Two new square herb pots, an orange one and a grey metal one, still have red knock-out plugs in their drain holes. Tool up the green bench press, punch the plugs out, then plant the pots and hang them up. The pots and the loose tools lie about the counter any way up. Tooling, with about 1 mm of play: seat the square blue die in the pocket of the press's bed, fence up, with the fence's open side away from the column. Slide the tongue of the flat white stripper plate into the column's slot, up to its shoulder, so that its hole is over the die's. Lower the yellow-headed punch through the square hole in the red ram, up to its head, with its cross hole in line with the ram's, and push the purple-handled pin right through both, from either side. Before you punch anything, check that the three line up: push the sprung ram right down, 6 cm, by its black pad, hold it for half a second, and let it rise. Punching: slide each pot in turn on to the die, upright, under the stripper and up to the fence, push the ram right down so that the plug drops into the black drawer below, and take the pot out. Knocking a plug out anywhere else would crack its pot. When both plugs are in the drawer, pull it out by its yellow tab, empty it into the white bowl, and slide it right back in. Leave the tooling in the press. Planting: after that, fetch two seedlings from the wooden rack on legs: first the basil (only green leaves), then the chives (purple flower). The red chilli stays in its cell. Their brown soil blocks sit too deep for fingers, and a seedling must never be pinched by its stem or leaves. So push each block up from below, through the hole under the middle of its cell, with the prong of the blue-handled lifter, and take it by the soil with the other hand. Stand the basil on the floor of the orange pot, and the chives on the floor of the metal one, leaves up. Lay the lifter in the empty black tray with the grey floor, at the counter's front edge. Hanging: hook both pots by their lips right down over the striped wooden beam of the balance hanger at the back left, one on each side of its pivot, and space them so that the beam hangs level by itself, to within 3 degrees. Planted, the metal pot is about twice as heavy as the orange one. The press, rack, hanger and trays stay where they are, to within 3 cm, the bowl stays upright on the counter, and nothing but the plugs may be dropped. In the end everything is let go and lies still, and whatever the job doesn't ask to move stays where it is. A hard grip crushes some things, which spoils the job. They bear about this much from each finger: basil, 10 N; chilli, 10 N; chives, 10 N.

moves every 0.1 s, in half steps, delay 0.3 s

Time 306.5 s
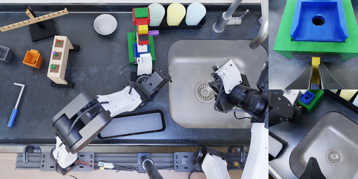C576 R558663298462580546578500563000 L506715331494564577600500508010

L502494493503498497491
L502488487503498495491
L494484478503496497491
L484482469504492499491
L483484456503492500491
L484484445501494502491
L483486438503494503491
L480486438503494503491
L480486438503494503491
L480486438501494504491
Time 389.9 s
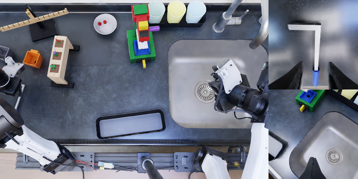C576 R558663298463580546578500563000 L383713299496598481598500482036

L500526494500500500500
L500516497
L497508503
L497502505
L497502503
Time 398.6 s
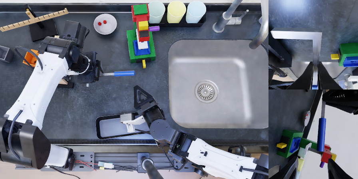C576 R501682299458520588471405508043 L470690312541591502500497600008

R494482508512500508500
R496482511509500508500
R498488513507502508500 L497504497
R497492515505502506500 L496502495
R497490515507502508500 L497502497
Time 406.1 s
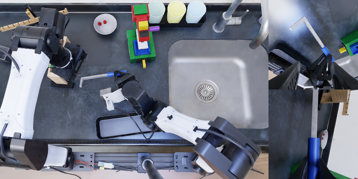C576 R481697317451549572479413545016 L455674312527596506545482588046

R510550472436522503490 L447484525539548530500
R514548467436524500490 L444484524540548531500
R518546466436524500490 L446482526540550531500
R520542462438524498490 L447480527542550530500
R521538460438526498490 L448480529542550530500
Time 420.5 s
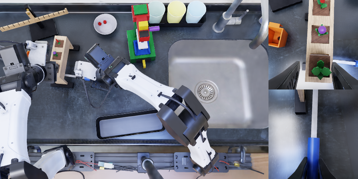C576 R459709315454588509513497599016 L424687320505585552600498494047

L511512504
L505508503
L503502503
hold
hold
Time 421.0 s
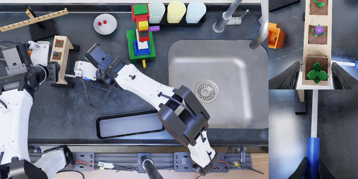C576 R459709315454588509513497599016 L425689320506585552600497493047

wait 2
L503500497
L503500497
L503500497499502498489
L503500497499502498489
L502500499499500498494
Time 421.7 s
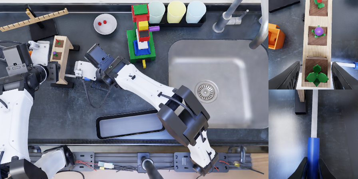C576 R459709315454588509513497599016 L425689321506585553600497493047

hold
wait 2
L500502497498500501492
L500500497500500500493
hold
hold
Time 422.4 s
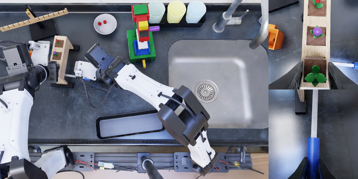C576 R459709315454588509513497599016 L425689321507585553600496493035

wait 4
L500490497
L500478494497500500500
L500470494
L500462494
L500460497
L500460497
L500460497
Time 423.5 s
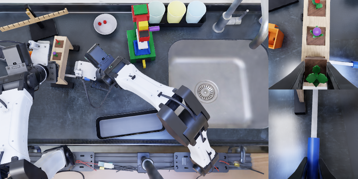C576 R459709315454588509513497599016 L426688320507585552600496493030

L500460497
L499456498
L499452498
L498446504
L498442510507500502500
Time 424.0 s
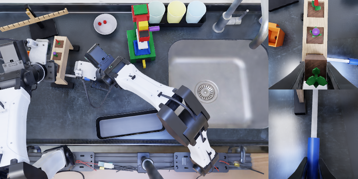C576 R459709315454588509513497599016 L426685320508586550600495493030

L496450511508500503500
L497464508507500502500
L498476504
L498478504
L497476505
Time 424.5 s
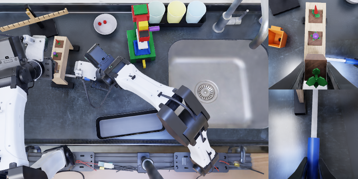C576 R459709315454588509513497599016 L426680320508586551600495493030

L498476507507500502500
L498476507507500502500
L498482504
L498488501
L500492500
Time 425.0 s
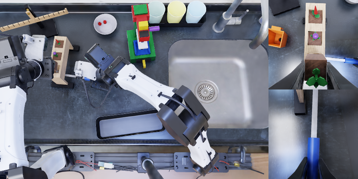C576 R459709315454588509513497599016 L426679320508586551600495493030

L500494500
L500496500
hold
hold
hold
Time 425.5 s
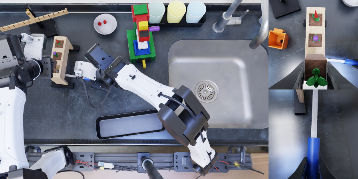C576 R459709315454588509513497599016 L426677321507585552600496493030

R501528502500500497490 L485504489492514499500
R501554504500500494490 L472510477480528499500
R506568500499500490490 L446506478477532498500
R510582496499500487490 L431516478475532498500
R516584494498500486490 L453524477477528498500
R519586494497500484490 L455526488482524497500
R519582494498500486490 L452524502485518497500
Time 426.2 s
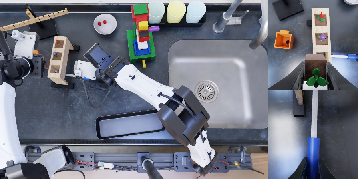C576 R458709316453588510513496599016 L419673320510586549599497486030

R516578497498500486490 L450524512487514498500
R517578496498500486490 L447536527492508499500
R520578496498500486490 L456546541496508498500
R520576496498500486490 L458550555499506498500
R517566501498500489490 L453558568500506500500
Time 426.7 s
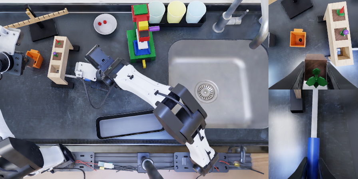C576 R458714316454588509513496599016 L406673322511589544597499478030

R511558509499498490490 L452564573
R510554512499498490490 L460558564
R515554511494498490490 L465562557498504501500
R518550511490498488490 L468564552
R517548504490496488490 L473554542
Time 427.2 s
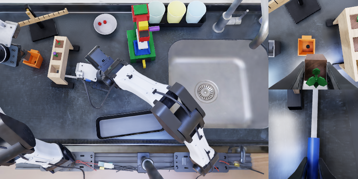C576 R459716316455589509513496599016 L400680331512590542597498476030

R515540508491496489490 L483560523494502500500
R514534509492496491490 L491558508493500498500
R510534505492496494490 L493552504
R511532506492498494490 L493556501493500498500
R508534506492498494490 L496562495492500497500
